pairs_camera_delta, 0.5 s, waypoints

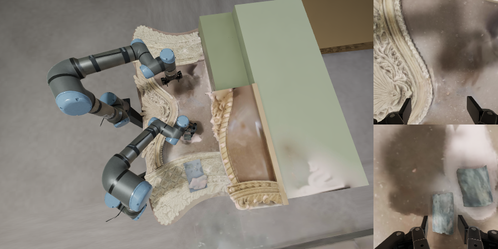R -23 36 1192, 0 19 98, -29 94 -18, 49. L -102 -301 1049, 0 18 98, 92 -38 7, 83. Camera 1191, 1 -19 -98

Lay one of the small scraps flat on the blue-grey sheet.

R: position x=-2 y=+4 z=+20 rotation rx=-0.1 ry=+0.1 rz=+1.1 grip=+1 | L: position x=+0 y=+0 z=+0 rotation rx=+0.0 ry=+0.1 rz=+0.0 grip=+1
